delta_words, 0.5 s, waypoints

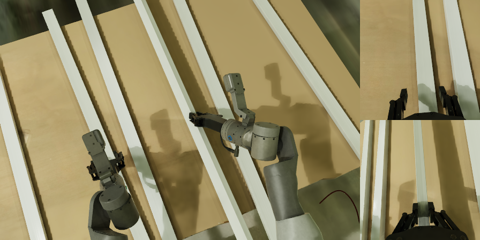R 44 934 420, -58 62 53, 81 49 31, 18. L -203 951 297, -30 71 64, 90 0 43, 56. Camera 1008, 0 92 40, 100 0 0

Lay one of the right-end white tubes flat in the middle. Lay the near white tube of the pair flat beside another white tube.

R left 62 near 21 tipnear 3 ccw 1 tipleft 7 close 18 L right 0 tipaway 0 open 1
